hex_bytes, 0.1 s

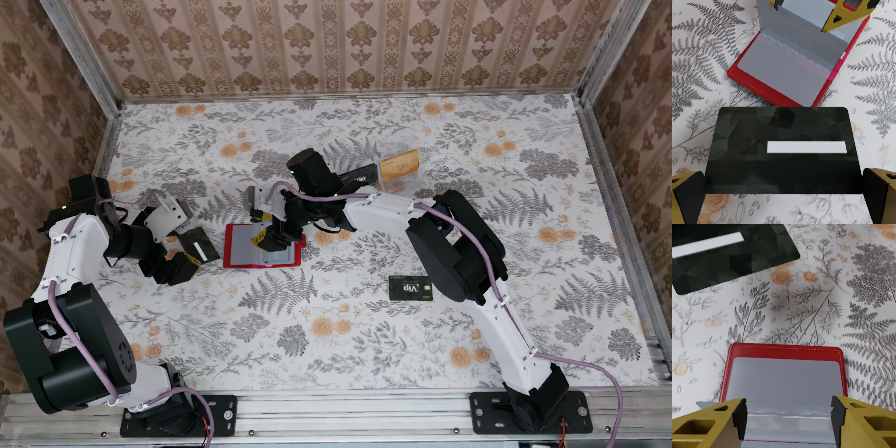R -185 878 503, -86 51 -5, -8 -3 100, 45. L -313 834 440, 48 81 32, 57 -1 -82, 84. Camera 947, -3 86 50, 100 3 0

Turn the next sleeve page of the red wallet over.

82280484E7FD78B7FD8208008008008008008002E1
